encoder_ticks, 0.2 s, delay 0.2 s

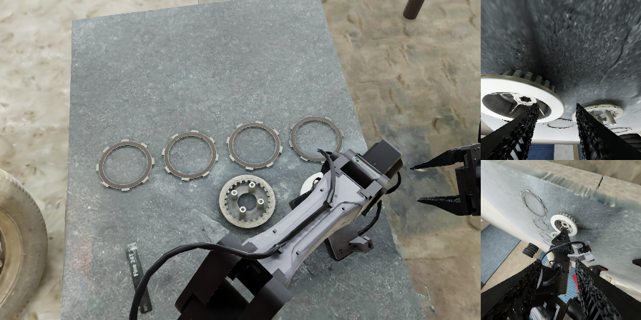R joints -41 100 82 -86 -44 33, 283 -306 170, 33 64 -69, -90 0 -44, 52. L joints -55 138 119 -67 -17 104, 318 -147 36, 28 11 -95, -35 94 1, 53. Camera 58 34 808, 44 -8 -89, -17 -98 0
1585,3182,2983,1067,1543,2425,52,1422,3618,3402,1286,1853,3235,53

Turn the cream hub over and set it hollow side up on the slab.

1585,3182,2983,1067,1543,2425,52,1422,3612,3468,1212,1859,3235,54
